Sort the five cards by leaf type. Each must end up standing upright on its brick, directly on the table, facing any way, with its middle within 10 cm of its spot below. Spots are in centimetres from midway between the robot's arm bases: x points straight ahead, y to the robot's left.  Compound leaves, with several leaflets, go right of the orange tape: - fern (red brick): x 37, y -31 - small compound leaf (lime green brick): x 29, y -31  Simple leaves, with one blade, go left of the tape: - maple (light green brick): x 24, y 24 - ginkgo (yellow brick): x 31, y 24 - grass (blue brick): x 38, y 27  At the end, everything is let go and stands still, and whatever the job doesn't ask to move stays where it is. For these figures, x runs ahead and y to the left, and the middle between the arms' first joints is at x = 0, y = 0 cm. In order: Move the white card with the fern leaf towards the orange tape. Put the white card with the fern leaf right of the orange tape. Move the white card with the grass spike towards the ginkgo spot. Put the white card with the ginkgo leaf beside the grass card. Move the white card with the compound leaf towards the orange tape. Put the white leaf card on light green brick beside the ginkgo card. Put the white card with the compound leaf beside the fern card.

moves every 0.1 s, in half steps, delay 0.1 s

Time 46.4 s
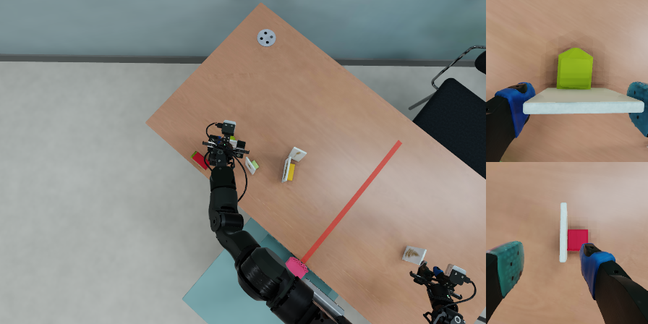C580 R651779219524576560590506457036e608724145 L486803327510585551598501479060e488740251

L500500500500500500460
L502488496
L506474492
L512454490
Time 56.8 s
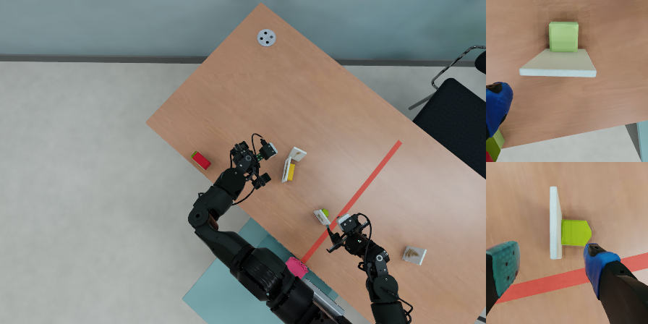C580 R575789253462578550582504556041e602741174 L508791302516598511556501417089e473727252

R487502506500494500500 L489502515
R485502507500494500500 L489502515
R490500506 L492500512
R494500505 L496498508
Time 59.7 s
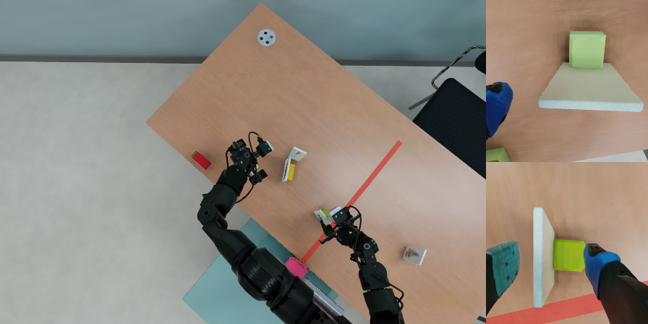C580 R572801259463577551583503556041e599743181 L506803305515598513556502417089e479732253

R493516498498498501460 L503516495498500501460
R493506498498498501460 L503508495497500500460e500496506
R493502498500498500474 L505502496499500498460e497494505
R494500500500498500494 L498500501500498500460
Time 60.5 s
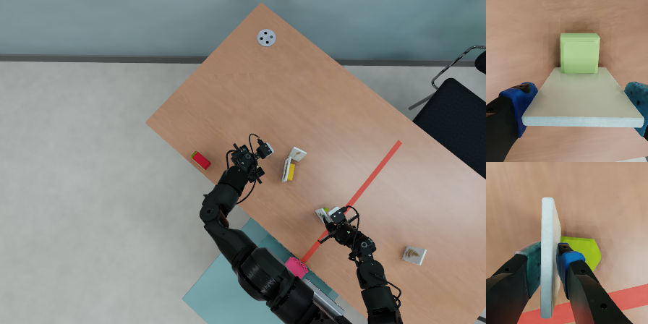C580 R572803259462578550583504556005e598743182 L506805305514598512556502417056e479732254

R502474493 L511474491
R509454489 L517454489
R517442486e533480477 L518442487
R508458494e525484487 L514462491
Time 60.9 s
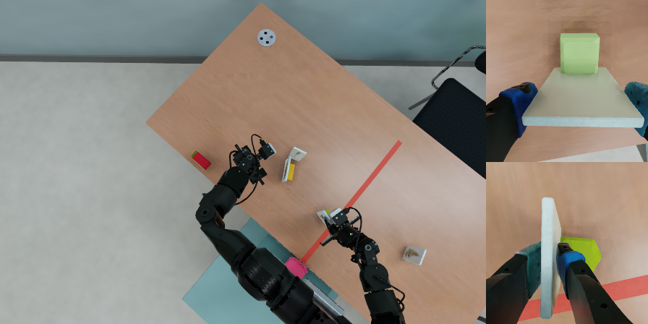C580 R573796256461578549582506557005e600742180 L508798303514598512556502417056e476730253

R503484500 L506488498
R494496500
R494498500
R494498500
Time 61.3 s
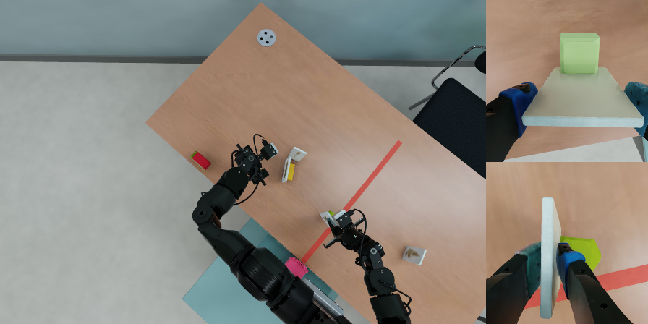C580 R574794256462578550582504557005e603741178 L509796302514598512556502417056e475728253

R494500500
R496500501
hold
hold
R497498500
R497498500
R497500500
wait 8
R509498492500506500496 L502500493
R520498483500510500496 L504502489500498500490
R541502465500518500496 L508504478499496498490
R555502454500524500496 L512506471499494498490
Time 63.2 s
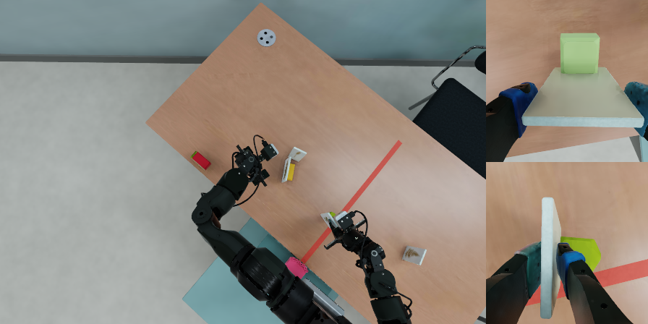C580 R577793253465578552585503552005e604740174 L509796301514598513558502419056e474728252

R543502464500518500496 L511506475
R540498467500518500496 L512508474499496498490
R546496461501524502496 L512508471500492500490
R561500449499528498496 L516508466500494500490
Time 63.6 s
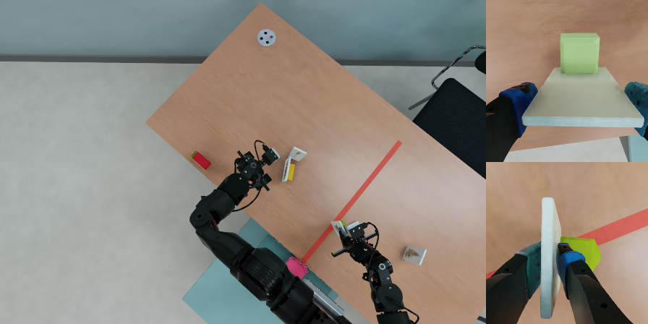C580 R587793245473578557592504539005e606737165 L511797296514598513562502422056e473729250

R539502465500518500496 L512506477
R537500469500516500496 L510506478500498500490
R546498461501522502496 L512506474500494500490
R564500449499528498496 L517508467499494498490
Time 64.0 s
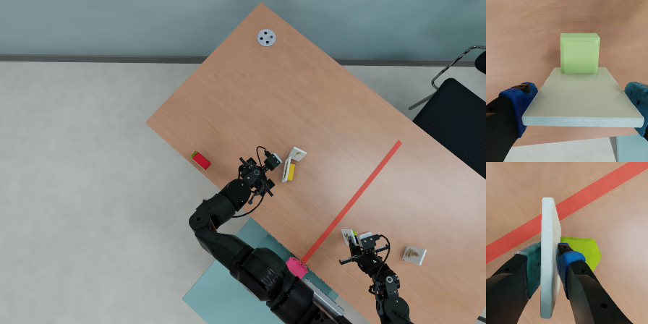C580 R596793238481577560597504525005e606734157 L513798291513598514565502424056e472730248

R541502465499518498496 L513506478
R540500469500516500496 L515504480500496500490
R549498462501522502496 L516506476500494500490
R566502448499528498496e494476461 L521508469499494498490
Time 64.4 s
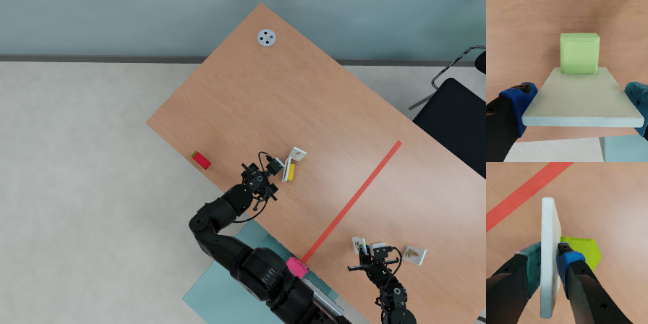C580 R605793230490577562599504511005e607730150 L516799288514598515569501428056e472731246

R541502465499518498496e492488475 L513508478
R541504468500518500496 L517506480498498501490
R556504464500524500496 L523508481500496503490
R571508451497528497496 L533508477499496498490
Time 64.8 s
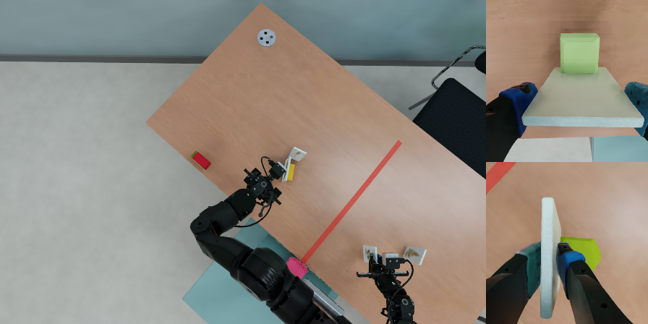C580 R614794223499577563600505496005e606726145 L519800284512598515572502431056e473733244

R544504468499518498496 L523504484
R544508471499518498496 L519504489
R558510470500524500496 L524508491500498500490
R570514459499528498496 L531510487500496500490
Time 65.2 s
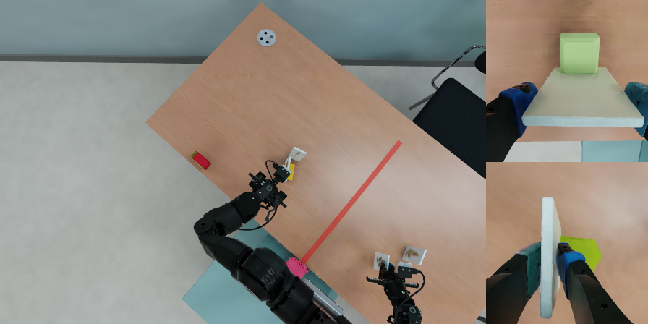C580 R624795218508577563598505482005e606724143 L524801281512598515574501432056e476736243

R548508473497516497496 L519506492
R540512477499514498496 L513508494
R547512479500518500496 L510510497
R549514477499520498496 L510512494500498500490
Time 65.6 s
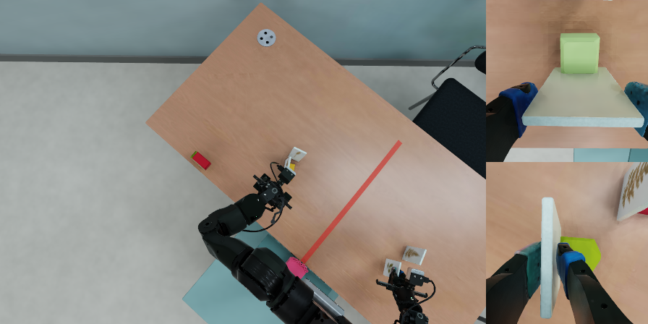C580 R634798212516578560595504469005e606724143 L527803280512598515575501433056e478738243

R538512484500516500496 L509510495
R522506492500508500496 L506506498
R522504495502506499496 L504506499
R520506496502506499496 L503508500
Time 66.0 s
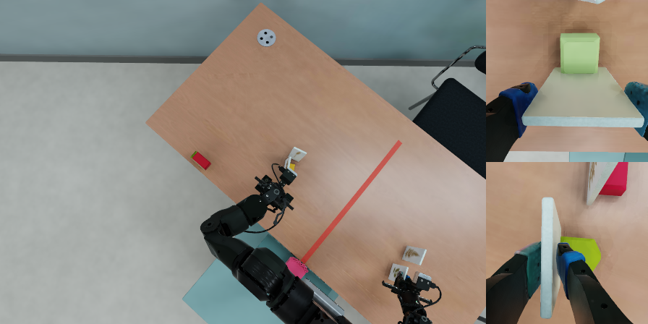C580 R638800209520579559593504463005e606725143 L528804280512598515576501435056e479739243

R520508493502508499496 L503508497
R519504495502506499496 L503508497
R517504496500506500496 L503508497
R516502497 L502506499
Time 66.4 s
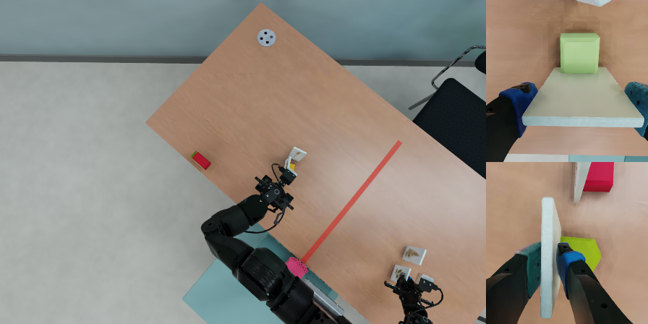C580 R641802207523579558591504459005e605727144 L528805280512598515576501435056e480740243

R510506499 L502506499
R509510498502504499496 L502508499
R506506500502502499532 L503506497500502500534
R504502499500500500532 L503504497500502500534
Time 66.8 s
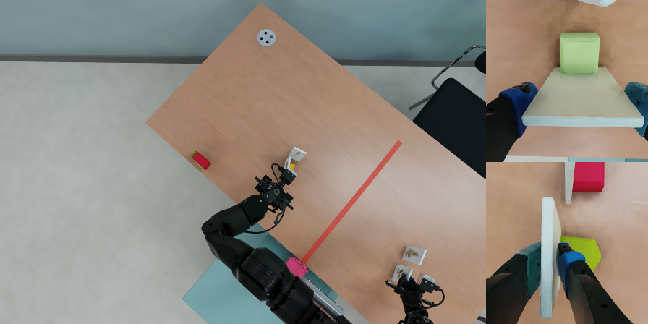C580 R642804208524578558590504457013e605728145 L528805280512598515576501435061e480740243

R504500499499500498522 L502504499500502500528
R504498499499500498505 L502502499500502500509
hold
L503502497
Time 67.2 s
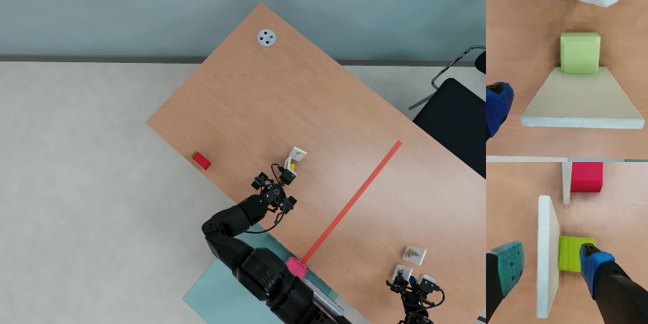C580 R643804207524578558590504457036e605728145 L528806280511598515576501435088e480740243

L503502497
hold
L503502497
L503502497
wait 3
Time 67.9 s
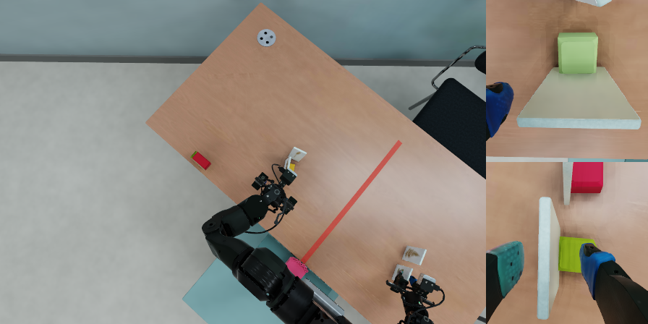C580 R643804208524578558590504458036e605727145 L528806280512598515576501435088e479740242

hold
R501490504 L495494497
R502478509 L489486493
R508452516 L478470487
R512432521 L468454487
R517424527 L475440489
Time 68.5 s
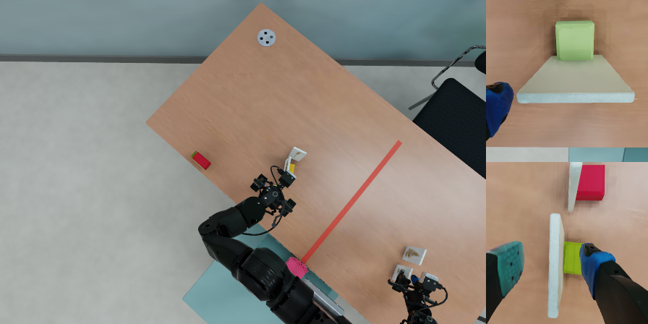C580 R643796210523579557591504458036e607724144 L525801277512598515575500434088e476737242

R519428529 L486432493
R518456519 L505436503
R516482507 L515444511
R500502479 L520456515
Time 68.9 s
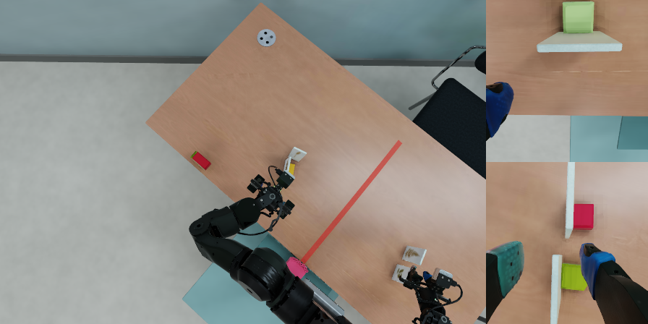C580 R647787214524578558591503458036e609720143 L525790276511598514575501434088e472733243

R488506461 L517468517
R487508466 L509484508e498484523
R484498474 L503492503e495480519
R484488477 L498496501
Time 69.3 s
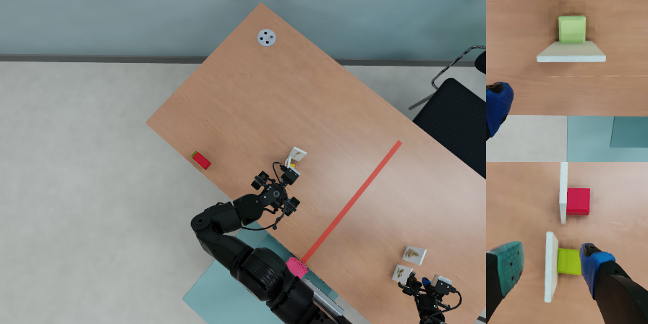C580 R644786209524578558591504458036e609716140 L527786278512598515575501434088e473732247

R484490472
R486494477
R489494481
R493496488
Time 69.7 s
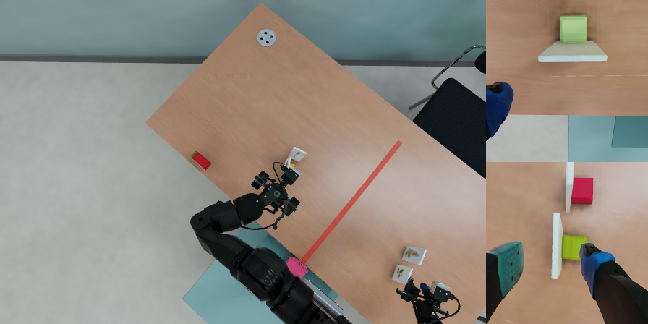C580 R642785204524578558591504458036e609711138 L527786278512598515575501434088e473730248

R494496490e496492493 Le496486511
R494496490 Le496484511
R494494487
R494494487
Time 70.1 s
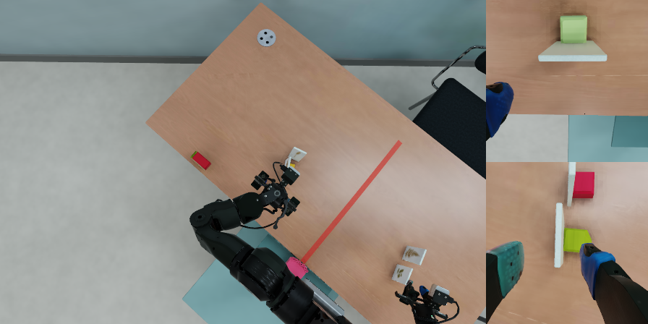C580 R640784202524578558591504458036e608708137 L527786278512598515575501434088e472729249

R495496491
R498500494
hold
hold
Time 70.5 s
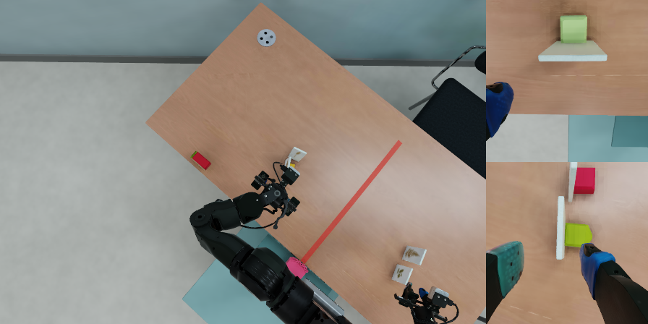C580 R640783201524578558591504458036e609706137 L527786278512598515576501434088e472729249

hold
hold
hold
hold
hold
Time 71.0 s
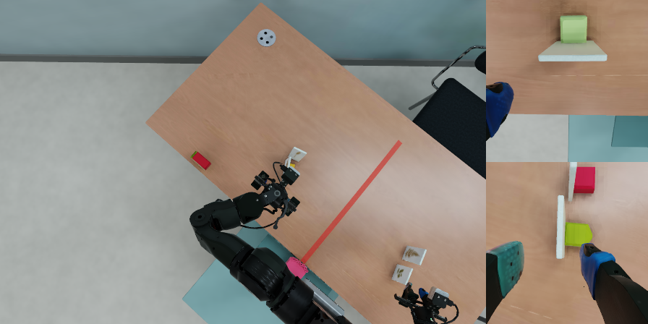C580 R640783201524578558591504458036e609706137 L527786278512598515576501434088e472729249

hold
hold
hold
hold
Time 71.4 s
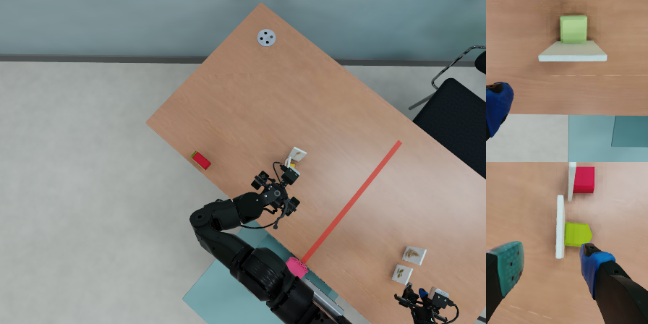C580 R640783201524578558591504458036e609706137 L527786278512598515576501434088e472729249

hold
hold
hold
hold
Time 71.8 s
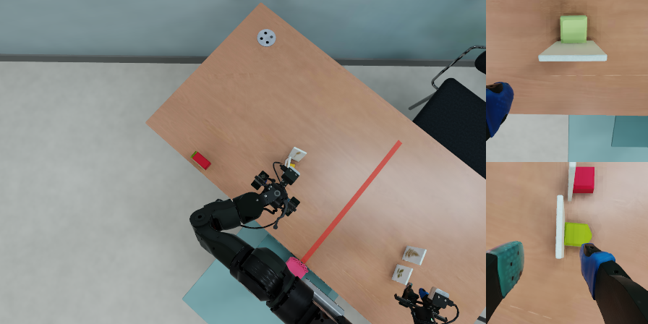C580 R640783201524578558591504458036e609706137 L527786278512598515576501434088e472729249

done
